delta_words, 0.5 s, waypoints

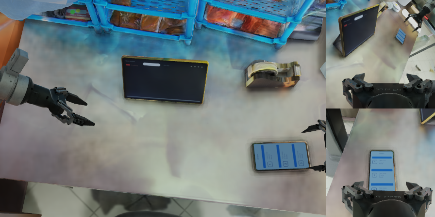R 408 1043 188, -51 86 -1, -1 0 100, 102. L -192 931 266, 78 62 -14, 35 -61 -71, 101. Camera 1119, 0 96 29, 100 0 0

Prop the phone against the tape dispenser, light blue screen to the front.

R right 8 down 5 near 5 ccw 1 close 1 L right 0 tipaway 0 open 1
